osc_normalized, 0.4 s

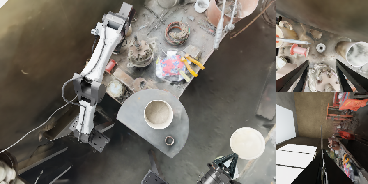R 309 -270 315, 99 -13 8, 7 -10 -99, 3. L 439 379 140, -2 27 -96, 96 29 6, 66. Camera 240 96 982, 8 6 -99, 59 -81 0

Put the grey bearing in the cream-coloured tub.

[0.000, 0.000, 0.000, 0.000, 0.000, 0.000, 1.00, 0.001, 0.002, -0.052, -0.005, 0.038, 0.004, -0.34]
